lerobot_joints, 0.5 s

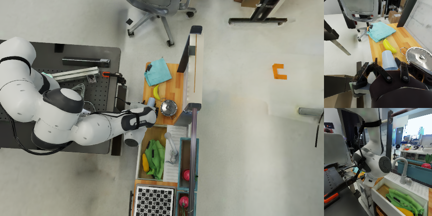R joints -41 69 27 -108 47 150 27, 517 41 24, 14 75 -64, 98 -18 0, 67. Camera 620 -272 1318, -2 22 -98, 99 10 0
{"j1.pos": -41.1, "j2.pos": 68.7, "j3.pos": 27.5, "j4.pos": -107.9, "j5.pos": 47.2, "j6.pos": 149.8, "j7.pos": 27.1, "grip.pos": 75}

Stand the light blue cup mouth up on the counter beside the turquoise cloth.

{"j1.pos": -40.6, "j2.pos": 68.1, "j3.pos": 27.3, "j4.pos": -108.2, "j5.pos": 47.3, "j6.pos": 150.5, "j7.pos": 27.3, "grip.pos": 74}
